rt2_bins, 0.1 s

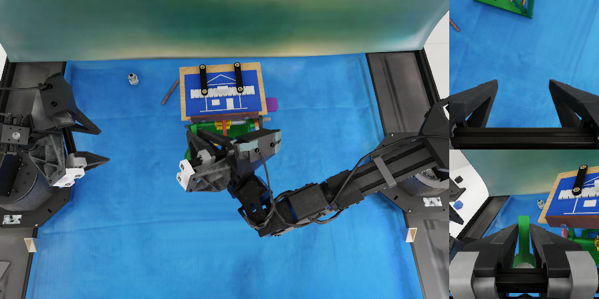R 26 47 242, 82 53 -20, 42 -80 -43, 12. L 20 232 226, 20 -54 -82, -94 -35 0, 58. Camera -207 3 771, 36 -1 -93, -3 -100 0

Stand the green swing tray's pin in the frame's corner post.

0 126 126 122 117 137 126 255 128 128 128 128 128 128 34
